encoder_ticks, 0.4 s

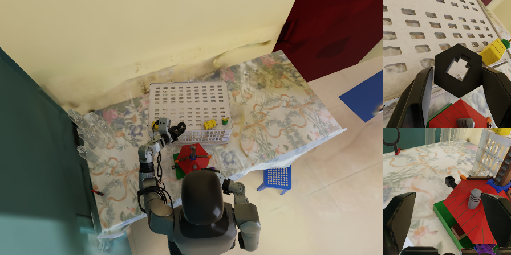R joints 9 -6 6 -33 -7 8 64, 184 -11 164, 41 89 -22, 91 -41 4, 64. L joints -57 30 4 12 -60 67 -3, 408 69 215, 65 -64 -42, -41 -75 51, 46. Camera -43 47 1163, 43 -3 -90, -6 -100 0
2155,1975,2115,1670,1972,2143,2772,64,1401,2385,2088,2184,1363,2812,2015,46

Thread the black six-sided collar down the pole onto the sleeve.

2169,1990,2196,1716,1900,2062,2733,64,1479,2415,2108,2124,1339,2784,1916,0
